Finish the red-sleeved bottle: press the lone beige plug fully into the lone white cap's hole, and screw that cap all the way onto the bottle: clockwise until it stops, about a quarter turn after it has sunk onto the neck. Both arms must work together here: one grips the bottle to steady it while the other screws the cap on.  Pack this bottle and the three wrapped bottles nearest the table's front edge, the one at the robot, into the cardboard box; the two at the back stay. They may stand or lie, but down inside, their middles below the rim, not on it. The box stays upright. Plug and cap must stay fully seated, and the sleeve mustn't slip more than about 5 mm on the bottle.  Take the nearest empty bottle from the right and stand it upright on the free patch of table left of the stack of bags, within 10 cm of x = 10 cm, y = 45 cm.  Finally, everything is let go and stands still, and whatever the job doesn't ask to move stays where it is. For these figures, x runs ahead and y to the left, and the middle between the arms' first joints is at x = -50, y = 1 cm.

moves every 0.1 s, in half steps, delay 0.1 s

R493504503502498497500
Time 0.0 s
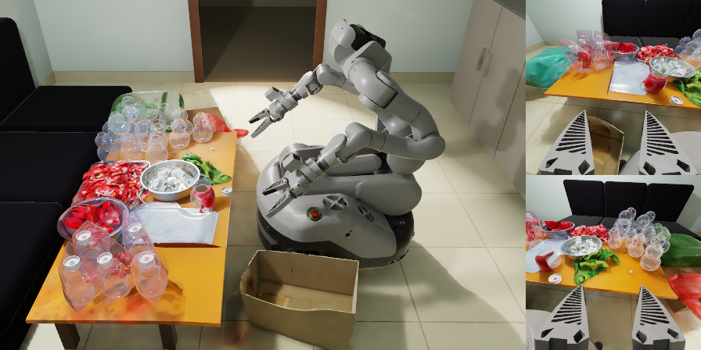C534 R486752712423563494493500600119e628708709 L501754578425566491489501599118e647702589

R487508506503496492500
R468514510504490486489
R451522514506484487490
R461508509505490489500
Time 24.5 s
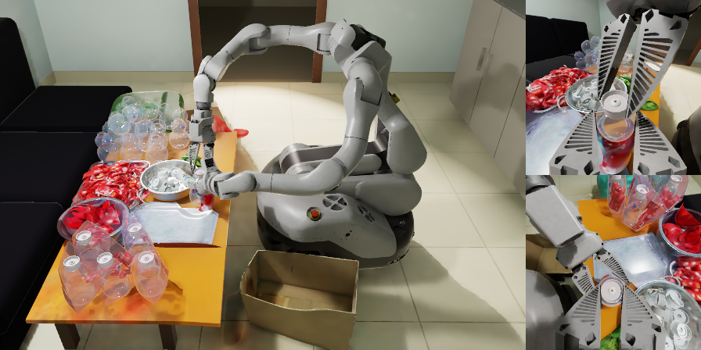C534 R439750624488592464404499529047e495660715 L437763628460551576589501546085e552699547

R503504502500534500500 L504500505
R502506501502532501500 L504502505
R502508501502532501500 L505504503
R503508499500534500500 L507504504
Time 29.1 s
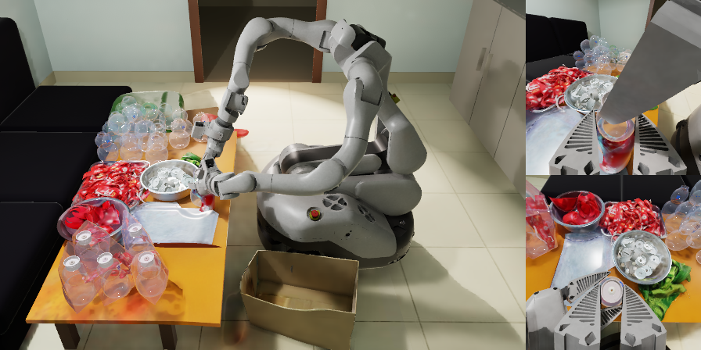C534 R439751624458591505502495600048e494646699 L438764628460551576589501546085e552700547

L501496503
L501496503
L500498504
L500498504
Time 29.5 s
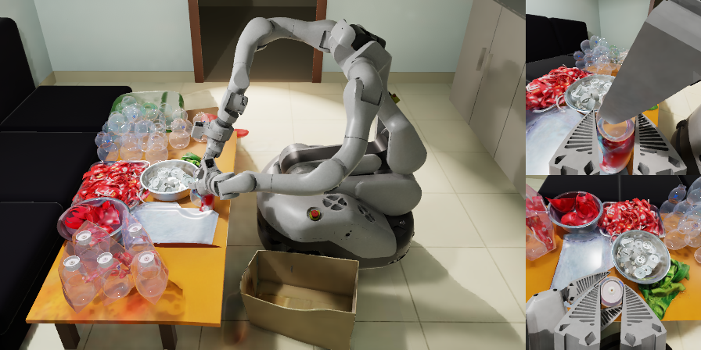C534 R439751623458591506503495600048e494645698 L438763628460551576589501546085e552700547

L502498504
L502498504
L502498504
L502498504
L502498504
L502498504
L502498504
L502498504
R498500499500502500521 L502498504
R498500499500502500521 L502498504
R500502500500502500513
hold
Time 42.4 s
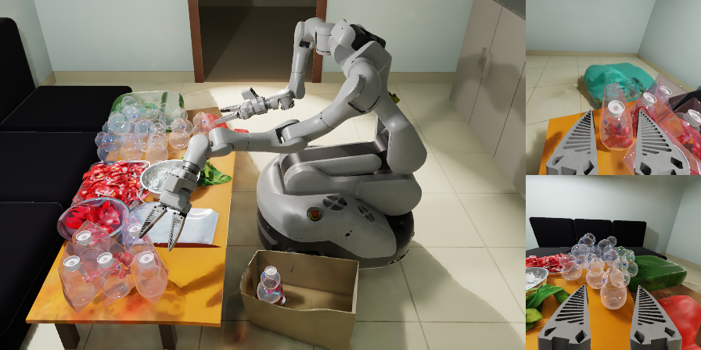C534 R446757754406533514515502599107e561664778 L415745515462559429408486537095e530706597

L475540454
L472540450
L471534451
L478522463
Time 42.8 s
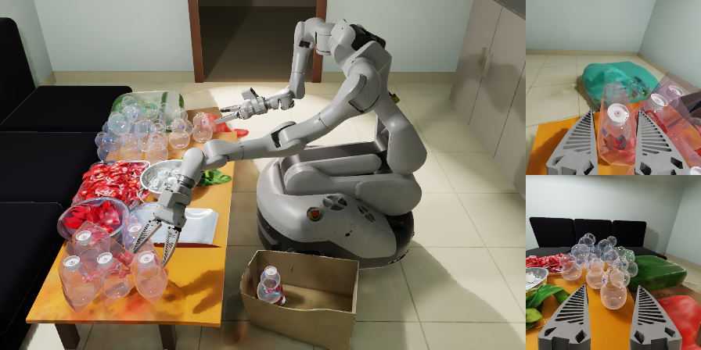C534 R446757754406533514515502599107e561664778 L410754505462559429408486537095e527702588

L484512473
L489506488
L495500497
hold
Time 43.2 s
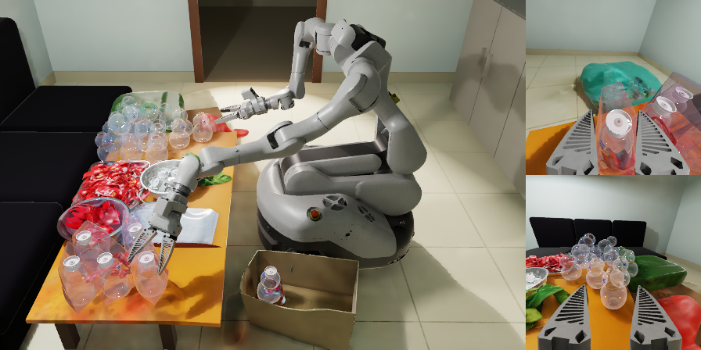C534 R446757754406533514515502599107e561664778 L408756502463559429408486537095e525699583

hold
hold
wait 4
L500502500500500500494
L500502500500500500494
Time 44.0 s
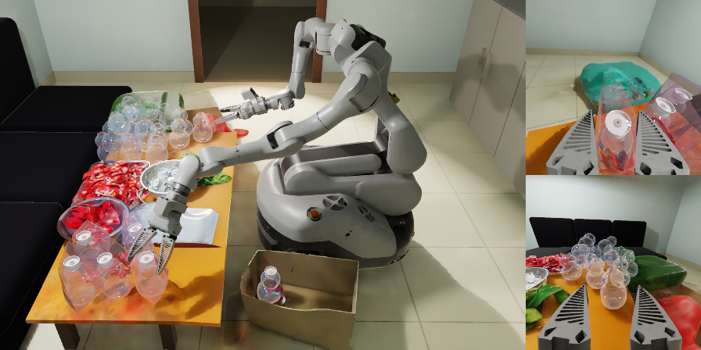C534 R446757754406533514515502599107e561664778 L408756502462559429408485537092e525699583

L500502500500500500488
L500502500500500500488
L500502500500500500488
L500500500500500500488
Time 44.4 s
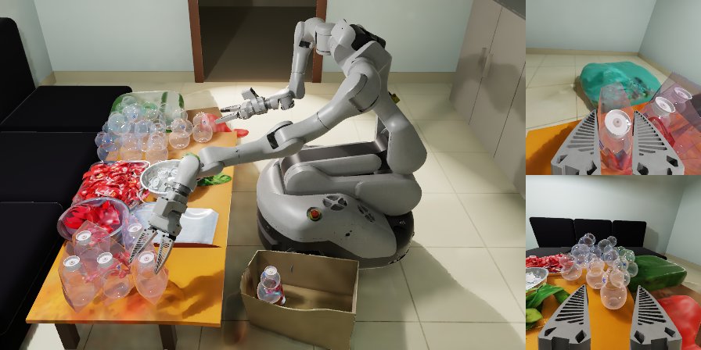C534 R446757754406533514515502599107e561664778 L408756502462559429408485537076e525699583

L500498500500500500488
L501500498500500500488
L501500498500500500488
L501500498500500500488
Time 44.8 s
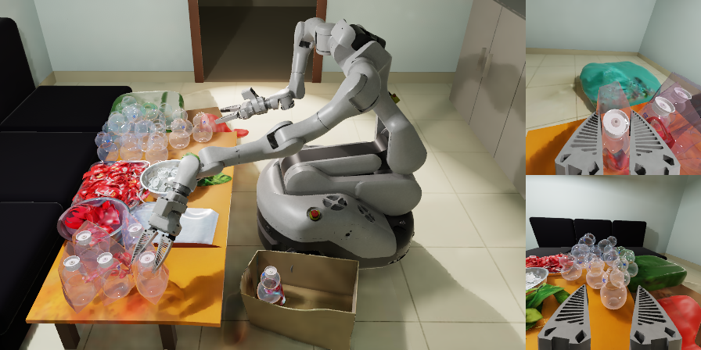C534 R446757754406533514515502599107e561664778 L408756502462559429408485537063e525699583

L501498498500500500494
L503498499498500499494
L504492505499500497494
L505482510501500498504
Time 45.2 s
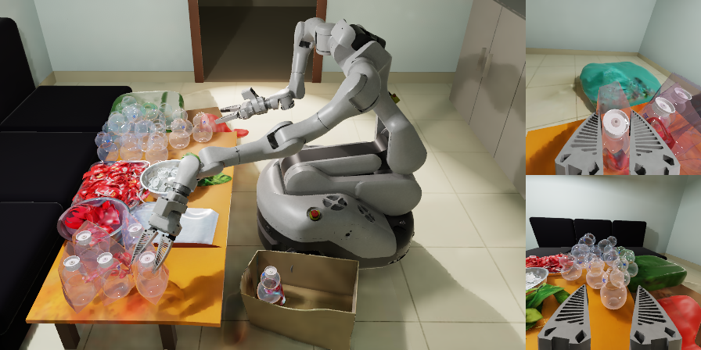C534 R446757754406533514515502599107e561664778 L408755502462559429408486537063e525700585

L513460525
L521446534
L543454541500512500500
L563464542500520500500
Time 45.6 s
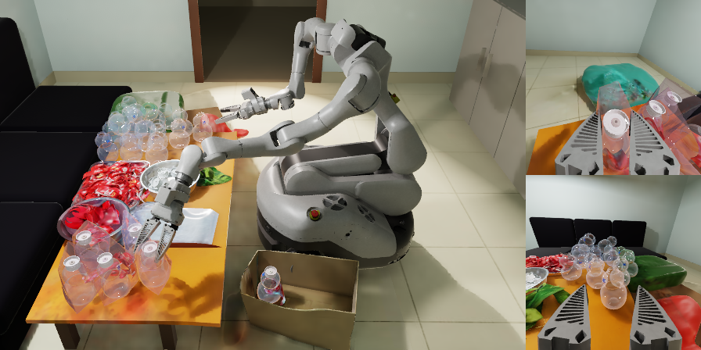C534 R446757754406533514515502599107e561664778 L411746506461559429409485538063e528704589

L599494541499528497500
L617508540499536497500
L636520535500540496500e649584468
L638516532499540494500e658568448
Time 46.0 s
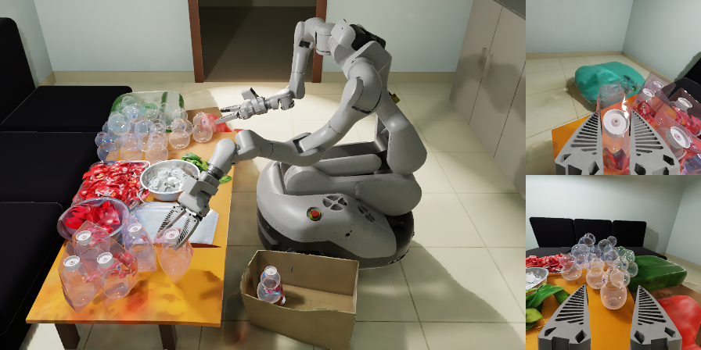C534 R446757754406533514515502599107e561664778 L431742517442559444423483561063e552720593

L643512523494540494500
L640510526495540497500
L636512528496540495500
L637518526496542495500e709466399
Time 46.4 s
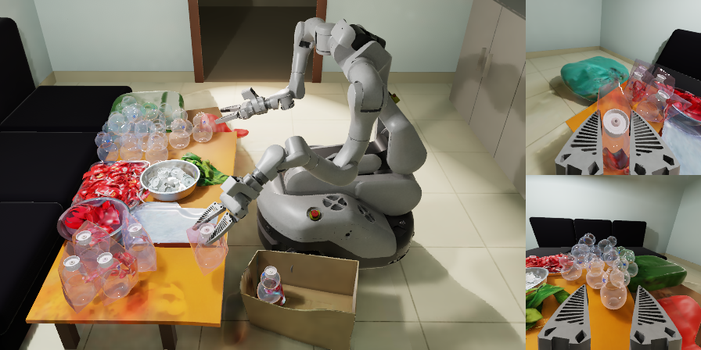C534 R446757754406533514515502599107e561664778 L453742523429558460441483579063e581726582

L640528526494546494500e732424400
L633540529494548494500
L626558529494550494500
L626576529494552494500
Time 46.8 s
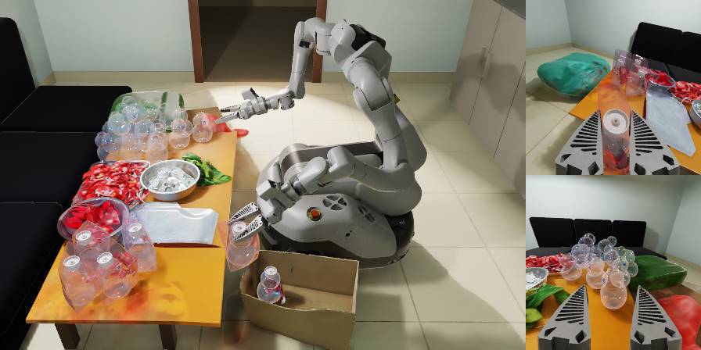C534 R446757754406533514515502599108e561664778 L480747532419557489476484596062e625708563

L618586526497552493500
L607588522497550493500
L588576515498542496500
L574566513498536499500
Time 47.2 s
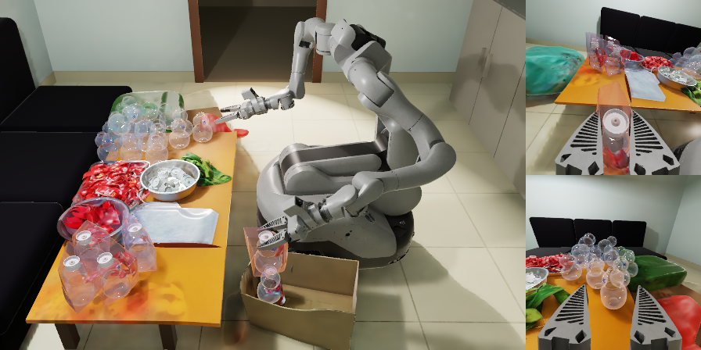C534 R446757754406533514515502599108e561664778 L498760537420558514507485599062e642688555

L556550509498528499500
L545538504498522499500
L528526504498516499500
L519518500498510499500
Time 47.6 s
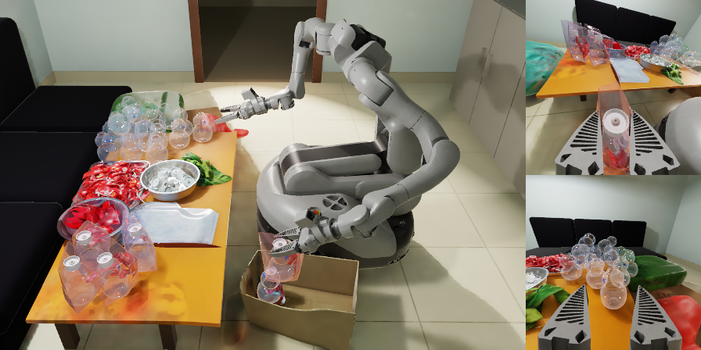C534 R446757754406533514515502599108e561664778 L509769540425559530526485595062e641683551

L508508498
L502504497
hold
hold
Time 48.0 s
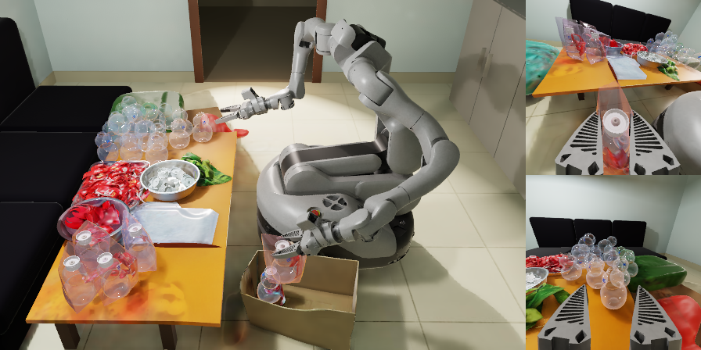C534 R446757754406533514515502599108e561664778 L511771540426559532529485595062e640683550

hold
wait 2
L500514500
L500526500
L498554499
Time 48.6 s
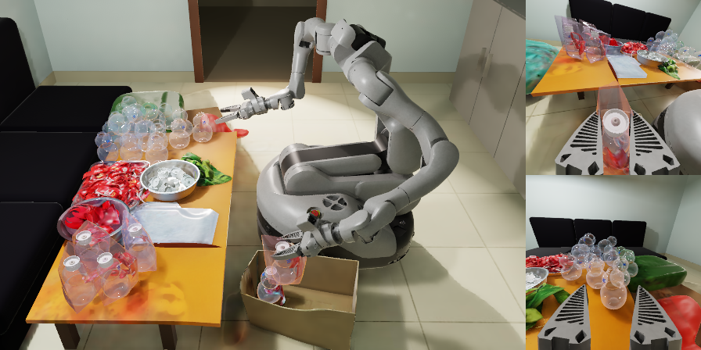C534 R446757754406533514515502599108e561664778 L511774540426559532529486595062e639685550

L498578499
L496604495
L495622492
L492626490
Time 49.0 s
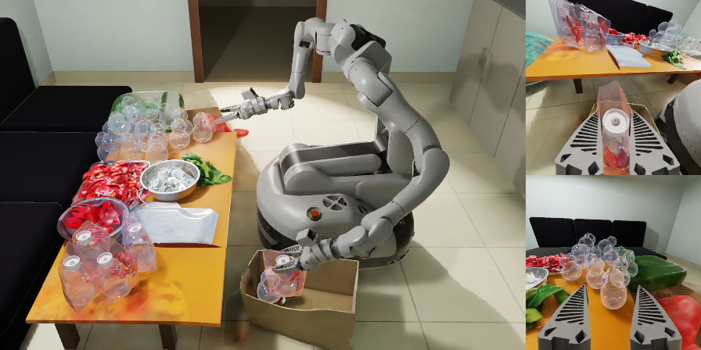C534 R446757754406533514515502599108e561664778 L512796541427560532530485594062e631694550

L489624491
L486604492
L485586493
L486562496
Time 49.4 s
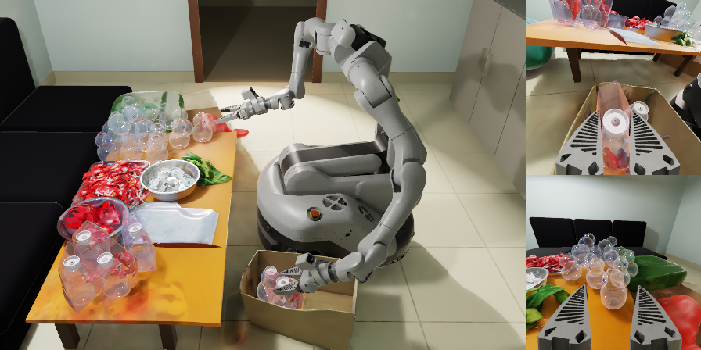C534 R446757754406533514515502599108e561664778 L512817540427560532530486594062e618705551

L488546497
L489532498
L491524499
L493512500
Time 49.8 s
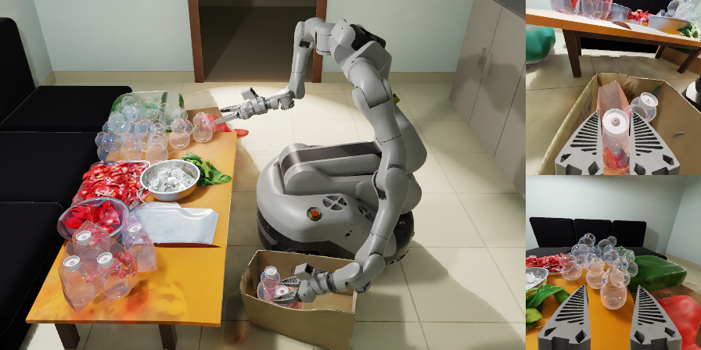C534 R446757754406533514515502599108e561664778 L511827540426560532529486595062e606710551

L494504501
L497500501
hold
hold
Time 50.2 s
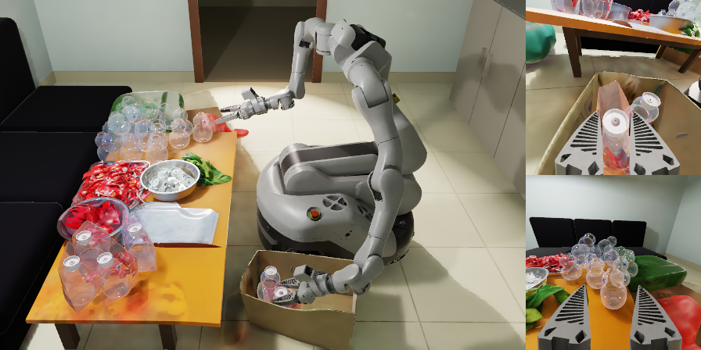C534 R446757754406533514515502599108e561664778 L511828540426559532529486595062e603711551

hold
L501500503500500500522
L501500503500500500522
L502502501500500500514
hold
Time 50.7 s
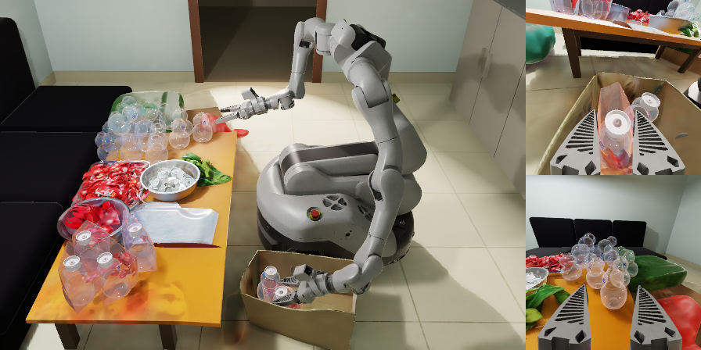C534 R446757754406533514515502599108e561664778 L510827540426559532530486595081e603711551

hold
hold
hold
L503490499
L507480497
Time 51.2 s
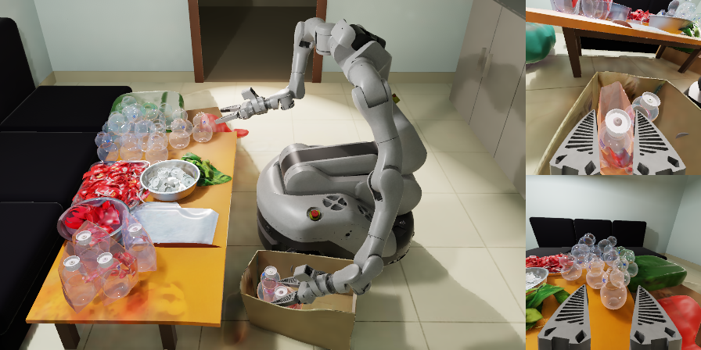C534 R446757754406533514515502599108e561664778 L510827540426559532530486594082e605710551

L520454491
L527434486
L528408494
L520388498
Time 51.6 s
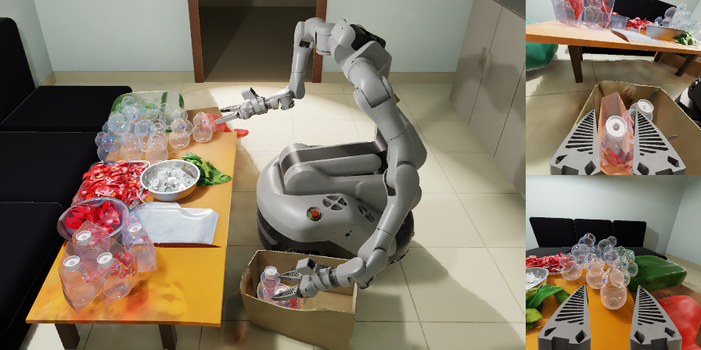C534 R446757754406533514515502599108e561664778 L512813538425558531529487595082e619704551

L500384507498494499500
L482390510497488498500
L452400517494478501500
L428410517491470504500
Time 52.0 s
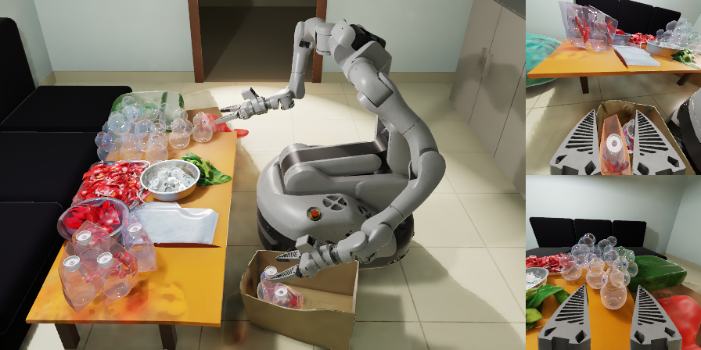C534 R446757754406533514515502599108e561664778 L506789537422558521520491598082e634694553

L414412517491468504500
L406412514492468505500
L393416513494478506500
L381418513495486504500
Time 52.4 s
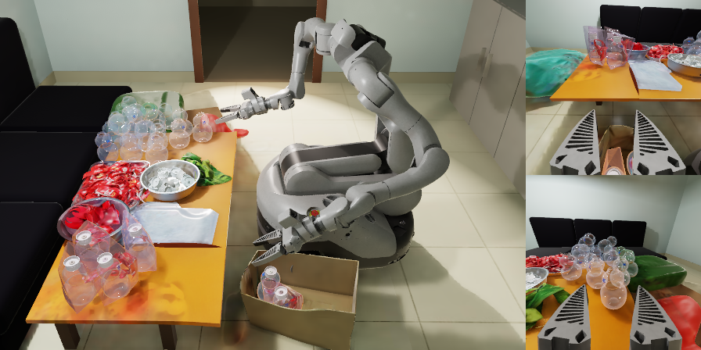C534 R446757754406533514515502599108e561664778 L487772539418557500499498600082e634698557

L372426505e405554474
L368432504499504502500e386546460
L365438501502512501505
L366448496503514499505
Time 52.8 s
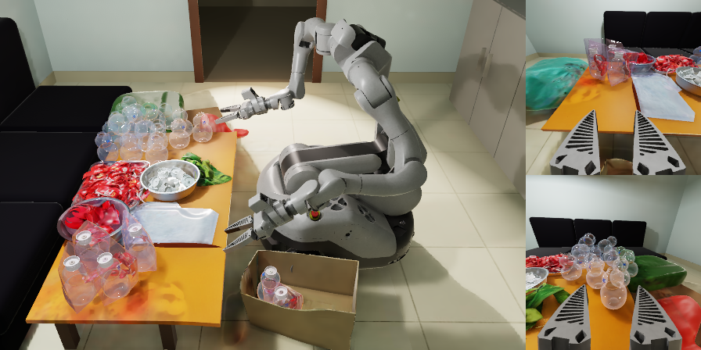C534 R446757754406533514515502599108e561664778 L465762540418557500499499600083e618705552

L367450490501516498505
L367448490503518499500
L366444485503516499500
L365442482503514499500
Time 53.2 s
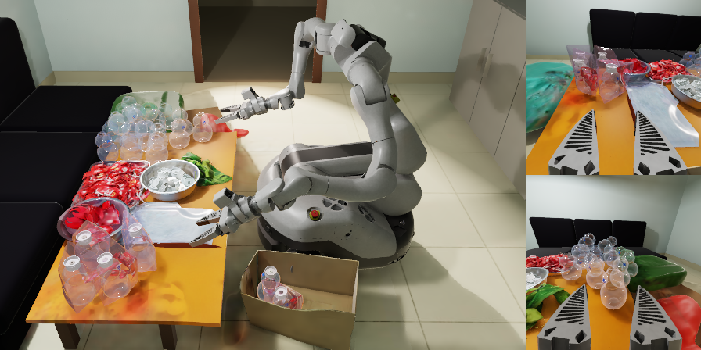C534 R446757754406533514515502599108e561664778 L439755541420558512511495599087e591702541

L375440481502514501505
L383438476501512503505
L403446477501508503500
L418448480501506503500
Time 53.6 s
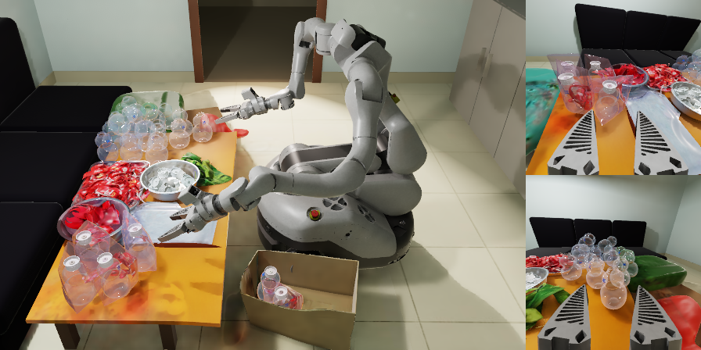C534 R446757754406533514515502599108e561664778 L415748541423560523523493597091e564691536

L445464487
L462470488501502503500
L485486498
L492490497
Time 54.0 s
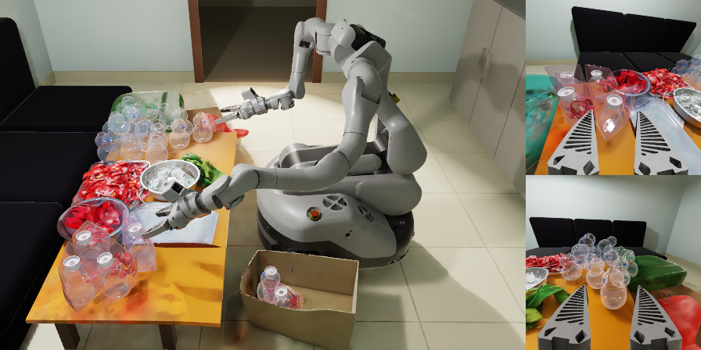C534 R446757754406533514515502599108e561664778 L407744539423559525525492596091e554685536

hold
hold
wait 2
L491510504
L481518507
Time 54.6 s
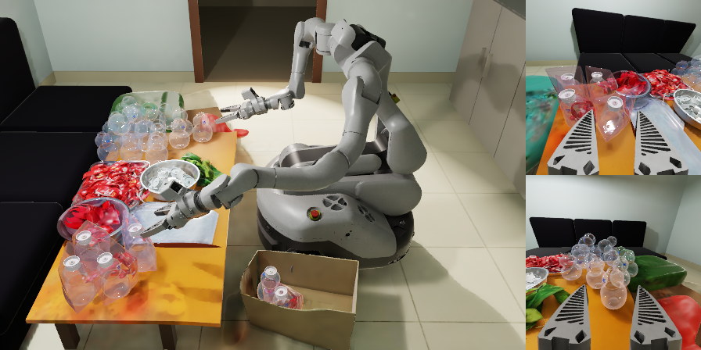C534 R446757754406533514515502599108e561664778 L406744539423559525525493596091e552685537

L463528514
L447536521
L441534522
L441528522
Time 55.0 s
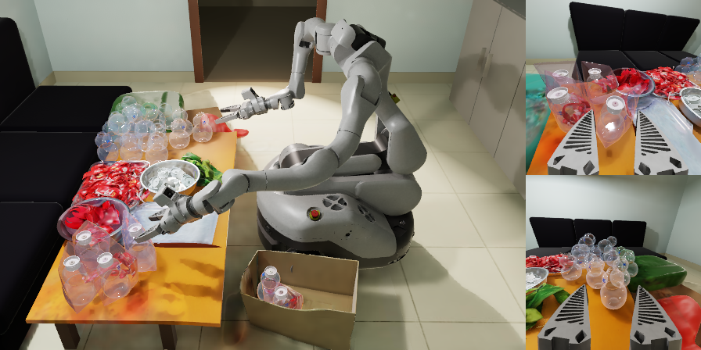C534 R446757754406533514515502599108e561664778 L398753542424560524525493596091e544684541

L454518516
L468508513
L484500507
L493496503
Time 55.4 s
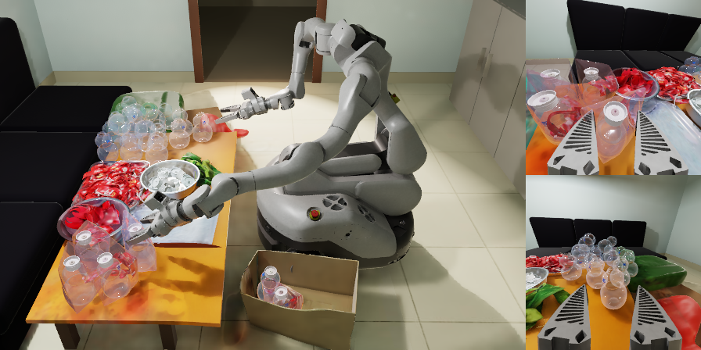C534 R446757754406533514515502599108e561664778 L392756544423559525525493596091e536682545

hold
hold
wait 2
L500500500500500500494
L500500500500500500494
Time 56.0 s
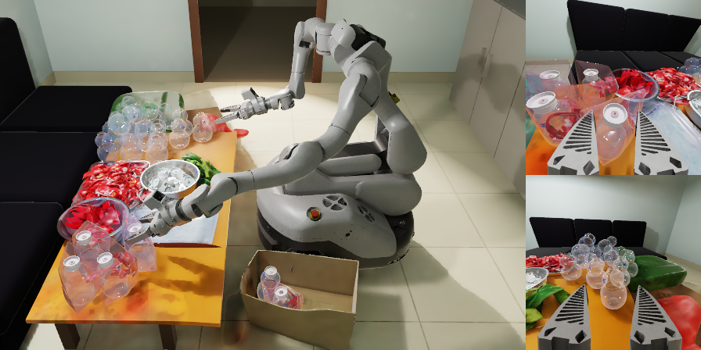C534 R446757754406533514515502599108e561664778 L391756544423559525525492596089e535682545

L500500500500500500488
L500500500500500500488
L500500500500500500488
L500500500500500500488
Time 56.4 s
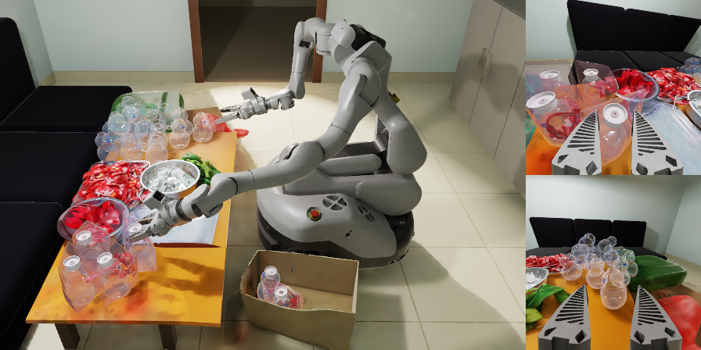C534 R446757754406533514515502599108e561664778 L391756544423559525525492596070e535682545

L500500500500500500488
L500500500500500500488
L500500500500500500488
L500500500500500500494
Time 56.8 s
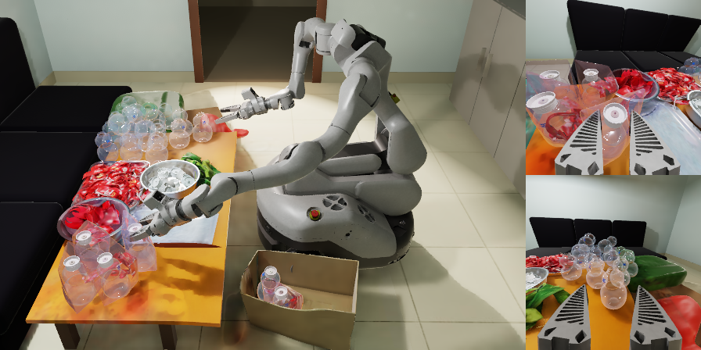C534 R446757754406533514515502599108e561664778 L391756544423559525525492596063e535682545

L500500500500500500494
L506490499500500500494
L512480496500500500504
L532460487
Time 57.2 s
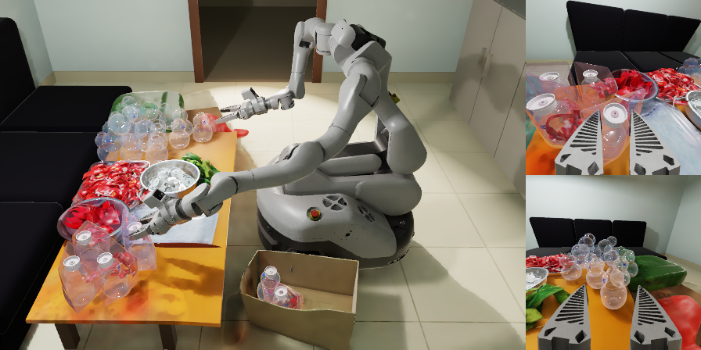C534 R446757754406533514515502599108e561664778 L392754545423559525526493596063e537682544

L547444485
L584458491
L613478500
L639510511
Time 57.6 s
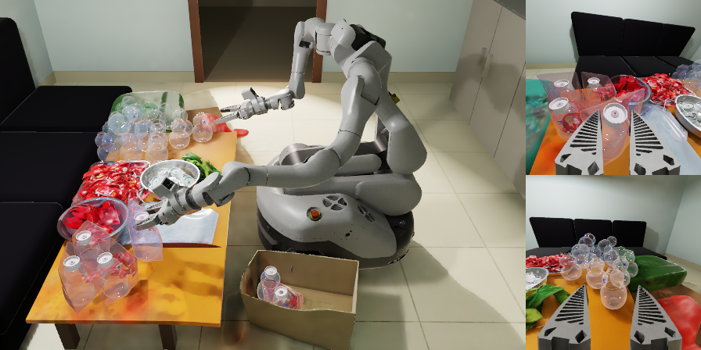C534 R446757754406533514515502599108e561664778 L405740543421557525525492597063e555687538

L649524518497502493500
L655532524497502493500
L656534526499502494500
L655536531500502493500
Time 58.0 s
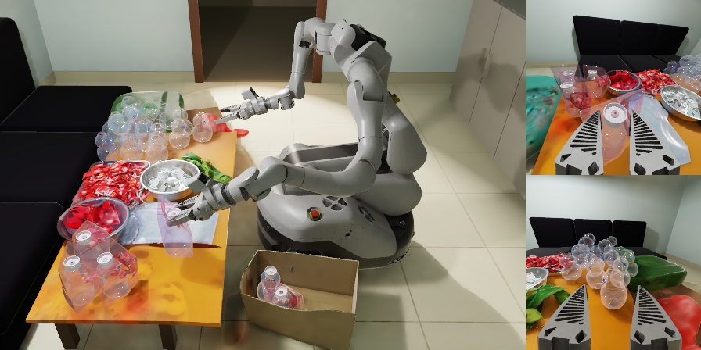C534 R446757754406533514515502599108e561664778 L433739545421556524525494597063e582693535

L654534533500502493500
L654534533501500494500
L654538533503500492500
L654542533504498493500
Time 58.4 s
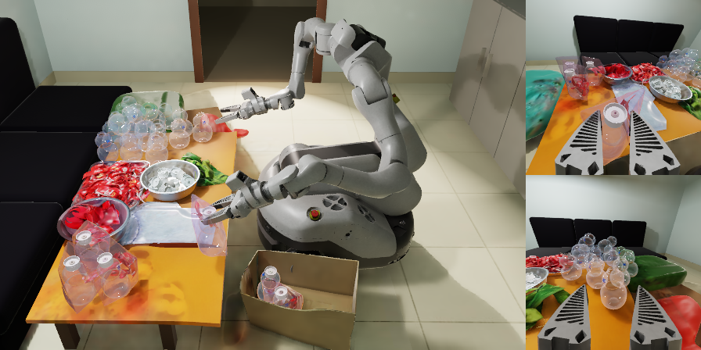C534 R446757754406533514515502599108e561664778 L461741548422558523524494597063e610695540

L649542529503494495500e644502576
L647550526502490497500e642494593
L643550523501486498500
L641556520501484498500
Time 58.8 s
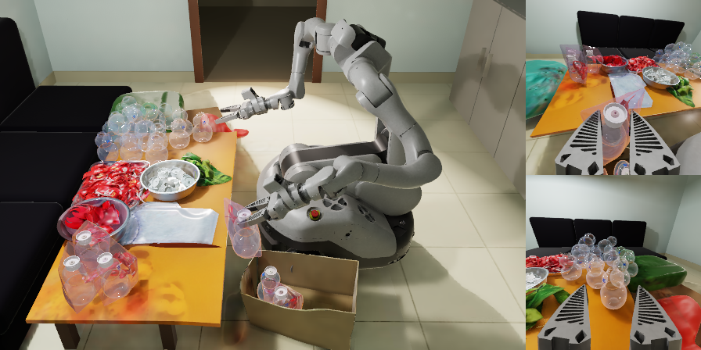C534 R446757754406533514515502599108e561664778 L489749553421558518518494598062e637693556

L640560514502482497500
L638562513502480497500
L637560510501478498500
L630554508501480498500
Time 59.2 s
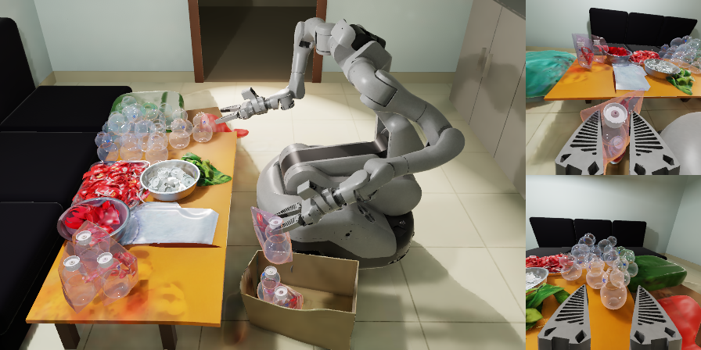C534 R446757754406533514515502599108e561664778 L515761556419558509506493600062e657683578

L623552504501480498500
L601542504501484498500
L582532501501488498500
L554522501501492498500
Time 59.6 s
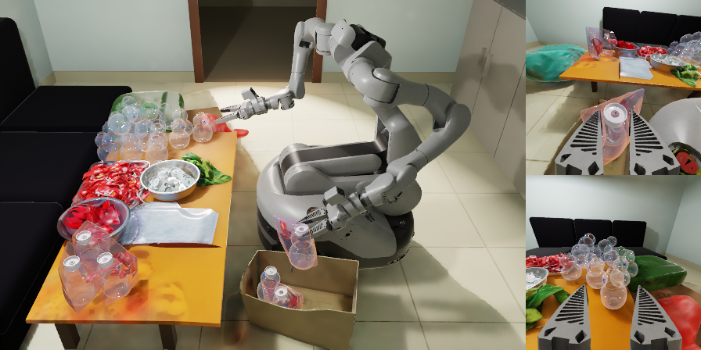C534 R446757754406533514515502599108e561664778 L535769557419558500495492600062e664673594

L535514501
L518506502e506480490
L509504501e505484484
L503500499
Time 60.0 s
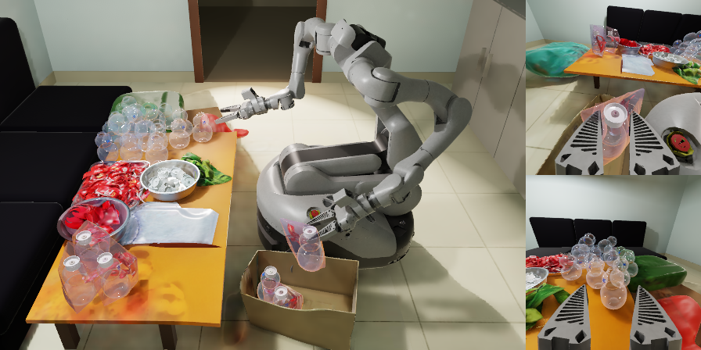C534 R446757754406533514515502599108e561664778 L539771557419559499493492599062e665670596

hold
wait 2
L501512498
L500524500
L498556499
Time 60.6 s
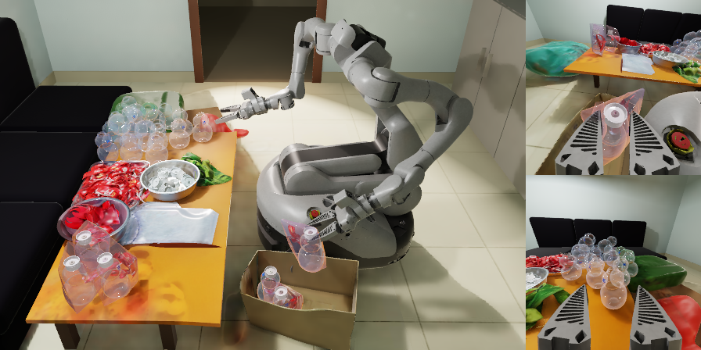C534 R446757754406533514515502599108e561664778 L540773557419559499493492599062e665671595

L497580498
L494610499e470572472
L492628497e460584470
L493632496
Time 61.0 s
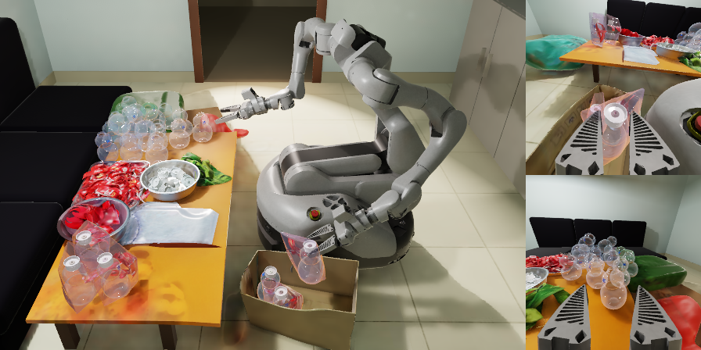C534 R446757754406533514515502599108e561664778 L540795557420560499493492599062e659684591

L490628496
L488610500
L487592499
L488568500
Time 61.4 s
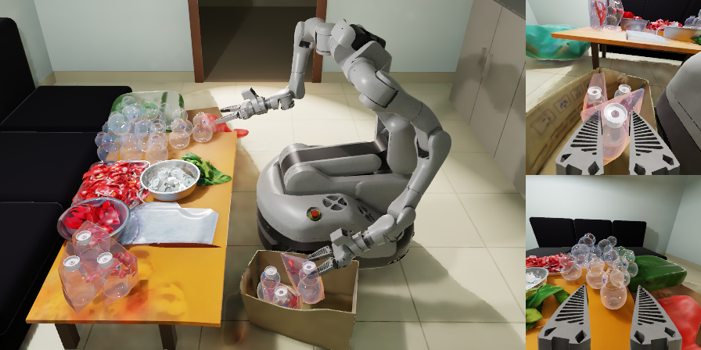C534 R446757754406533514515502599108e561664778 L540819557420560499492492599061e649699587

L490552501
L492536502
L492526502
L493512503
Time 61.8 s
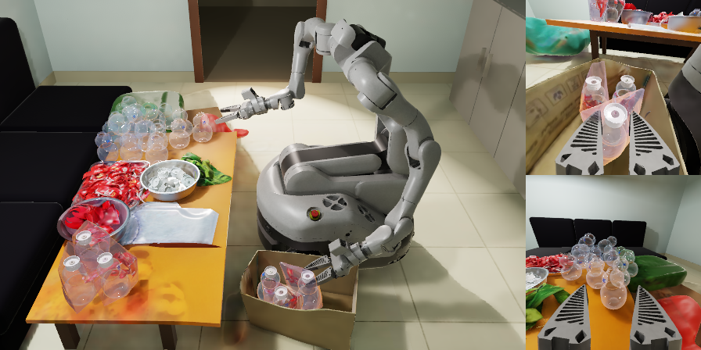C534 R446757754406533514515502599108e561664778 L540827557419559498492492599061e643705585

L496502502
L496500502
hold
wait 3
L499500502500500500522
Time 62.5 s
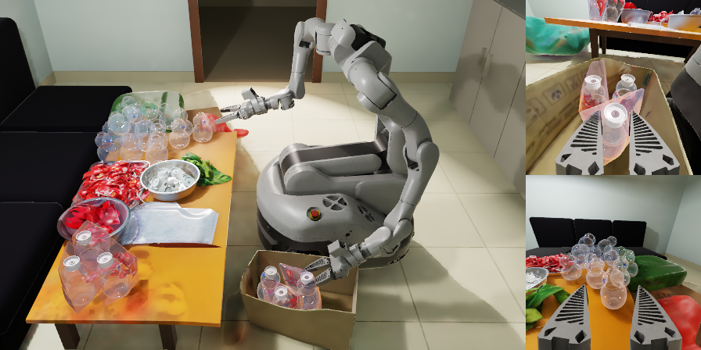C534 R446757754406533514515502599108e561664778 L539828557419559499493492599061e642706585

L499500502500500500522
L499500502500500500514
hold
hold
